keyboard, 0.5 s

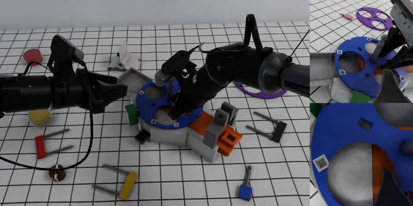R 46 513 413, -36 88 31, 65 0 76, 36. L -82 394 368, 80 39 46, 57 -25 -78, 33. Camera 581, -2 77 63, 100 2 0

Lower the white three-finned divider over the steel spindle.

R> d38 r40 w8 k3 e3 j4 x1 L> a7 f3 w6 k4 q10 j6
